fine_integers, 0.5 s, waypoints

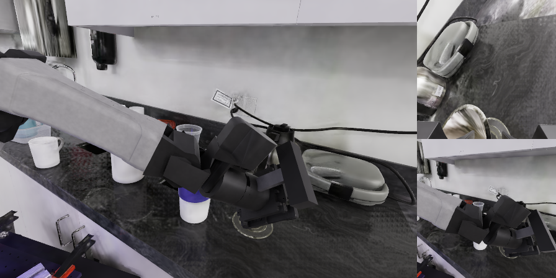R 393 -438 76, 73 -50 -47, -69 -47 -55, 38. Camera 20 -492 348, 83 45 -34, 50 -86 8
39275,-43844,7567,-21333,15942,-15878,3816

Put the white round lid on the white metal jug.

39201,-43793,7455,-21336,15961,-15882,0
